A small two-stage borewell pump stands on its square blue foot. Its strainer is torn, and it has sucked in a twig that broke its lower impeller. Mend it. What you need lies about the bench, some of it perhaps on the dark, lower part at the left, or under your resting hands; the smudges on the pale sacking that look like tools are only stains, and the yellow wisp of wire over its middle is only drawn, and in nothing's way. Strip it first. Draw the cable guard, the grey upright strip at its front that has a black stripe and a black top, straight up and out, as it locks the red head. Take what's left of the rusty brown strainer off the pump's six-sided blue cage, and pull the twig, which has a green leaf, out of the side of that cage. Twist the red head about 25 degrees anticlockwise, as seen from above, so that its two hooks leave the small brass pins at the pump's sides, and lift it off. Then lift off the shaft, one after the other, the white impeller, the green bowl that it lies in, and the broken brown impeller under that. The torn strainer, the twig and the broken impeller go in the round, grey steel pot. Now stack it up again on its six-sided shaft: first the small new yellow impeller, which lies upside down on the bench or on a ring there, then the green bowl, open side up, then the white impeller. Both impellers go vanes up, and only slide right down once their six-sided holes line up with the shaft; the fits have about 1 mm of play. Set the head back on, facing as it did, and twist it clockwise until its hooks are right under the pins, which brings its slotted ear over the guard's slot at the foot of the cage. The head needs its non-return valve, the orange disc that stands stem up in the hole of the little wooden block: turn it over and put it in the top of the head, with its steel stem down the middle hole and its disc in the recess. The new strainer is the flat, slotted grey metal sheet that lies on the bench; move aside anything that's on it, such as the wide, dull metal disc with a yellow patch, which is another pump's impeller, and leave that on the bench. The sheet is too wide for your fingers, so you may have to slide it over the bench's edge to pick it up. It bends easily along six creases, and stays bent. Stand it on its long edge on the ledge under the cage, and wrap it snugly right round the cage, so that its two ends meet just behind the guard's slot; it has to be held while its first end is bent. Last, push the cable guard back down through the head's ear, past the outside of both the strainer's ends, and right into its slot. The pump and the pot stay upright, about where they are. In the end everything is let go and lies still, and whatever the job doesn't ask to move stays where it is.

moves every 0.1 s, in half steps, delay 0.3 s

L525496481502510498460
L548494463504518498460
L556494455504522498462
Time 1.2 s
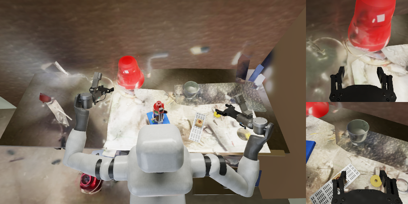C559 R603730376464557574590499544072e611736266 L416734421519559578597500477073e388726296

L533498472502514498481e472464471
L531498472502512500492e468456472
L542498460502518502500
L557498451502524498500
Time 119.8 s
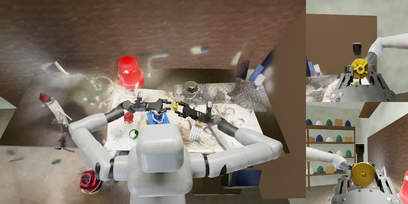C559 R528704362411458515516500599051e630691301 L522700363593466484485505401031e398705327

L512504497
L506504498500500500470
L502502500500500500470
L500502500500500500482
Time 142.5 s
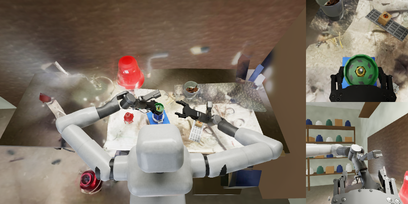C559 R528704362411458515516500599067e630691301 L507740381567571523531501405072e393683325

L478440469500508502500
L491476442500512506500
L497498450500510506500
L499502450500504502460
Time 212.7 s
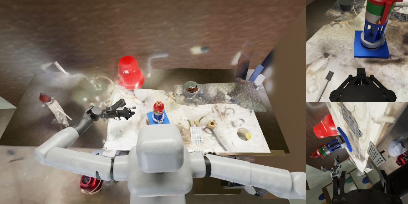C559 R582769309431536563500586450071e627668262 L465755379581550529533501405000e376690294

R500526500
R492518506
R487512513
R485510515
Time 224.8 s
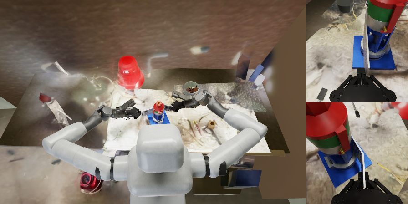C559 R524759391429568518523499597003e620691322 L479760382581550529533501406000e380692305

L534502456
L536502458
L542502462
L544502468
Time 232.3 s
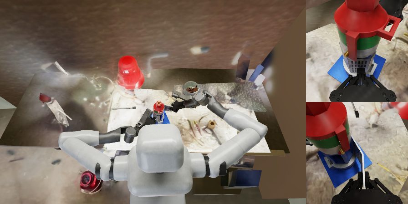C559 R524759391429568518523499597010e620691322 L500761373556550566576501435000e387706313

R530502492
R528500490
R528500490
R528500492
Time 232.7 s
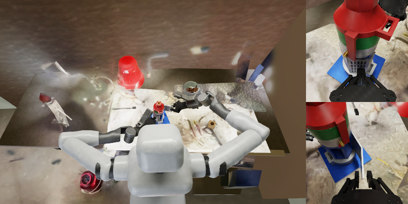C559 R528759390429568518524499597017e622691319 L501761373556550566576501435000e387706313

R520500495
R512500507500488504483
R511500517500476508483
R508504530500476506493
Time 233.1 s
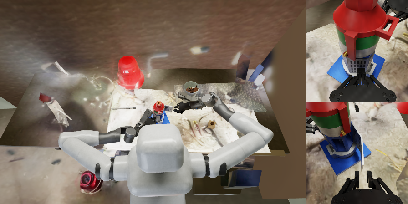C559 R533759389429568518524499597017e623691316 L501761373556550566576501435000e387706313

R500506530498478506500
R497506522500484504500
R489508513500486504500
R478510503500480506500
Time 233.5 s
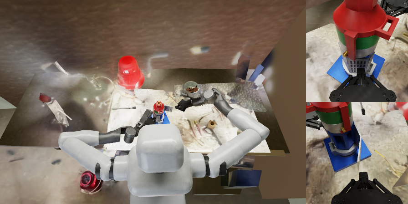C559 R535758391424564508510499599000e621691321 L501761373556550566576501435000e387706313

R480510501500482506500
R480510499498486504500
R476508495498482506500
R476508493500482506500
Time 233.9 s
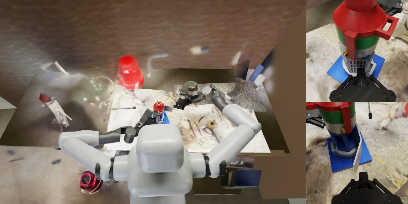C559 R532759394421561497496499600000e615693328 L501761373556550566576501435000e387706313

R489506487500488502500
R497502474500490500500
R501502474500492500500
R498502472500492500500e504484498
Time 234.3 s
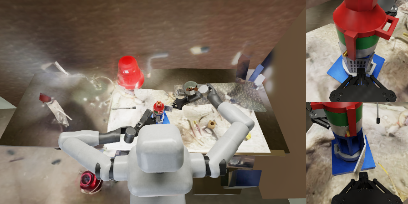C559 R528761393419557487484499599000e609696334 L501761373556550566576501435000e387706313

R498502468500490498500e504482500
R498502472500492498500
R497500474500492500500
R494502470500490500500
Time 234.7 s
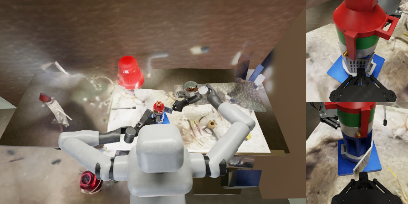C559 R527761388420557483478499598000e610695333 L501761373556550566576501435000e387706313

R494502472500490500500
R492500472500492498500
R490500470500492498500e500484502
R491500476500492500500e498484504
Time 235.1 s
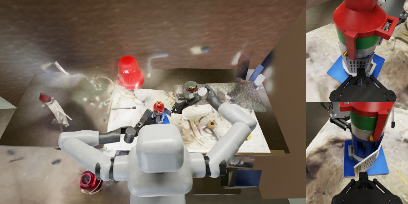C559 R526761383421557479473499596000e611693333 L501761373556550566576501435000e387706313

R489502477
R484502473
R487500477
R487500479
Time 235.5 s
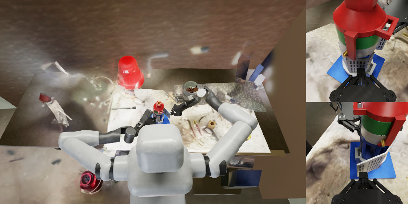C559 R525761378422557475469499595000e611692332 L501761373556550566576501435000e387706313

R483500477
R485500481
R483500483e496488504
R481502485e496488504
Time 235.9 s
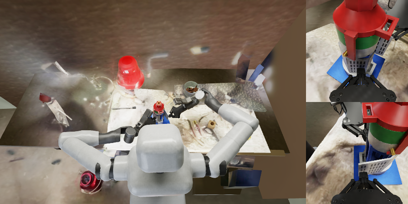C559 R522761374422557475468499595000e612691331 L501761373556550566576501435000e387706313

R483500485
R483500485498504500500
R481500487500510500500
R485500487500510500500
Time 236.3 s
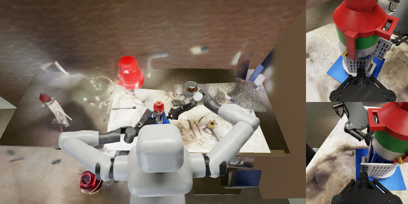C559 R519761371422557475469499595000e613690331 L501761373556550566576501435000e387706313

R485500489500508500500
R485500491500508500500
R485498491500508500500
R490498493
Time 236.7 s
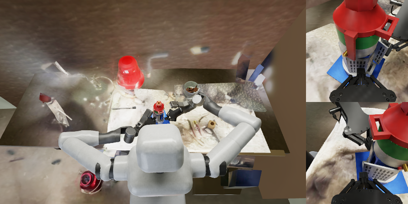C559 R516761369420557480474499597000e614689329 L501761373556550566576501435000e387706313

R490498495500508500500
R490500499500512500500
R490498497500510500500
R490498499500514500500
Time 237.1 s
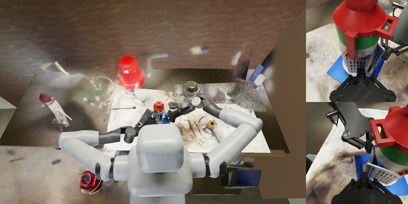C559 R513761368419557485481499598000e616689328 L501761373556550566576501435000e387706313

R490498501500518500500
R492498498500512500500
R492498500500512502500
R490498503500518502500
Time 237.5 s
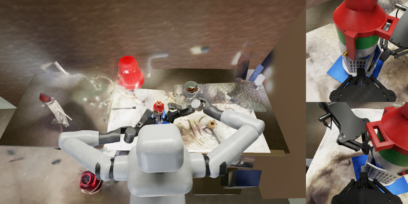C559 R512762368419558493491499600000e618689325 L501761373556550566576501435000e387706313

R492498500500512500500
R494498500500512500500
R492498504500518500500
R494496502500512500500
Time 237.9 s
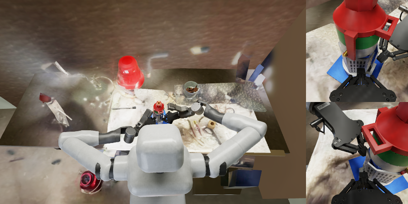C559 R510762369418557502502499600000e620689322 L501761373556550566576501435000e387706313

R494496502500512502500
R494498506500520502500
R496498504502514500500
R496498504502512500500
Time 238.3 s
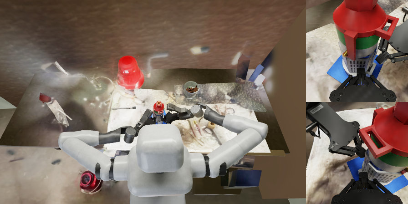C559 R509762369419558509511500599000e621690321 L501761373556550566576501435000e387706313

R494498508500516500500
R496498506500512500500
R498498504
R500496504
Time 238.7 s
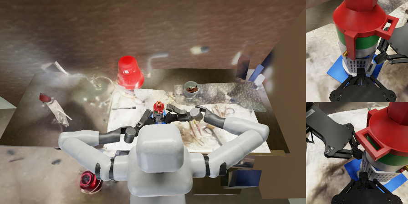C559 R508762370420557518521499598000e622690319 L501761373556550566576501435000e387706313

R500496504
R500496504
R500498506
R500498506
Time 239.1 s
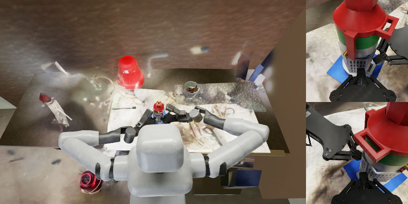C559 R508762370421558521526500597000e622691318 L501761373556550566576501435000e387706313

R500498504
R500498504
R500498504
R500498504
R500498504
R500498504
R500498504
R530476490502496504500
R559454479502492508500
R563436487501482512500
R556424499501474516500
R559418515505474518500
R559418515505476518500
R535454512503486510500
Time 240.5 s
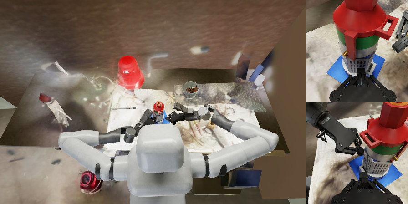C559 R517751367415551513516501599000e627688308 L501761373556550566576501435000e387706313

R513490509
R500504496
R500504494
R500504494
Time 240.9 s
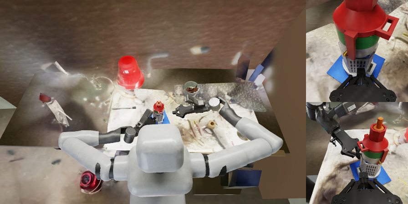C559 R526738370409542503503498600000e628687306 L501761373556550566576501435000e387706313

R500504494
R500502494
R500502496
hold
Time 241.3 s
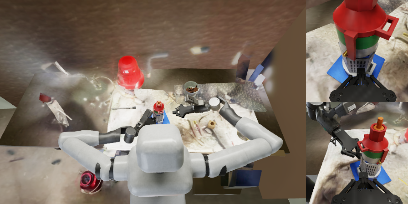C559 R526738370409542503502498600000e628687306 L501761373556550566576501435000e387706312

hold
L487496489498516502500
L475494475494532506500
L458492492495532512500
L456492504495530514500
L446498531495524522500
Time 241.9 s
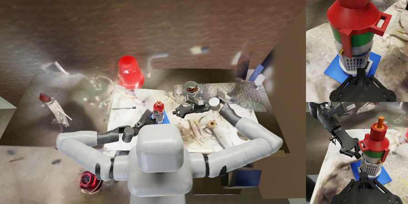C559 R526738370409542502502499600000e628687306 L501761371560551561571499430000e385705311

L439502551494518530500
L462496544497508518500
L466494544497510518530
L454508543491516527530
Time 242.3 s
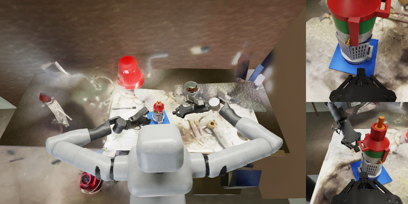C559 R526738370409542502502499600000e628687306 L491762370565564540551502414000e380696305

L464498542499508518523
L466498540497510518506
L452508541491518527500
L464500540497510518500
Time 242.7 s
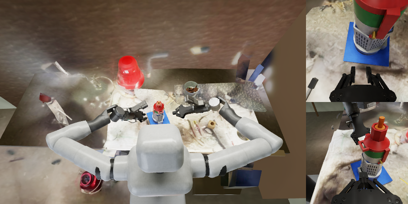C559 R526738370409542502502499600000e628687306 L483763377558575532543505410025e382692309

L466500538495508520500
L452508541492516529500
L466500538497510518500e522488531
L464502538495510518500e526488533
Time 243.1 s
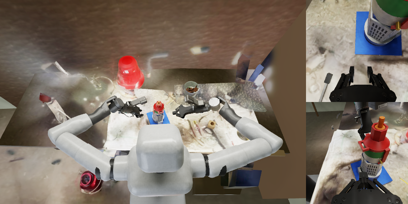C559 R526738370409542502502499600000e628687306 L475764384549584523533506406030e386688315

L454508541489516527500
L468500538495510520500
L470498536497508518500
L464504532495512520500
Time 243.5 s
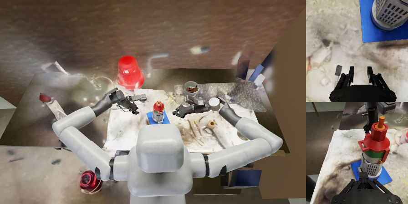C559 R526738370409542502502499600000e628687306 L467766390536593513522505402030e391685323

L464502536495510518500
L479500523497506510500
L483500519499504510500
L481502517499506512500
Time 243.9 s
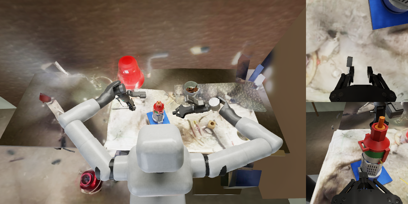C559 R526738370409542502502499600000e628687306 L460767397523597506513503401030e398680330

L483500519499506510500
L485500517498504508500
L487500515498504508500
L489498513498504506500
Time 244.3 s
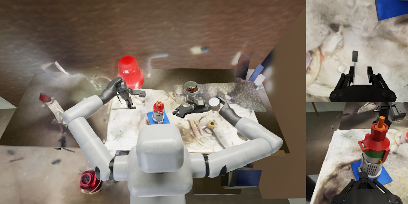C559 R526738370409542502502499600000e628687306 L456768400516599503508502400030e403678334

L489498513498504506500
L487500513498504508500e523482511
L493498510e519480509
L494496508
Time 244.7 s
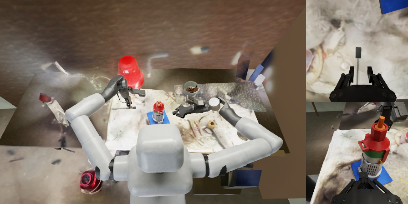C559 R526738370409542502502499600000e628687306 L453768402511599501505500400030e406677336

L498496504
hold
hold
hold
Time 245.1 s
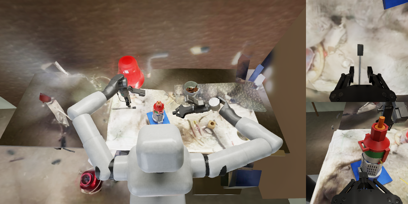C559 R526738370409542502502499600000e628687306 L452769403508600500503500400030e409675337

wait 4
L516520501
L530536500
L532542496
L524532499
L516526499
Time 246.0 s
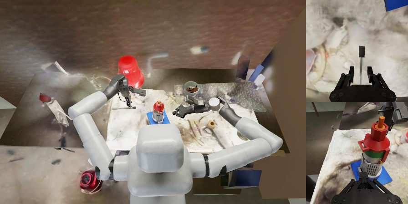C559 R526738370409542502502499600000e628687306 L454770404508600501503501400030e410676338

L510524499
L506522498
L504516498
L502514500
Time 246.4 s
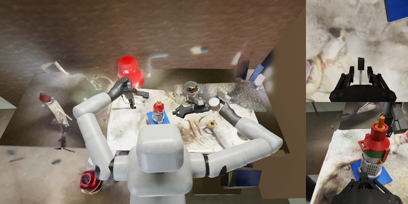C559 R526738370409542502502499600000e628687306 L458776404508600501503500400030e413679340

L502514500
L502516500e508500504
L502516500e508500504
L496510502
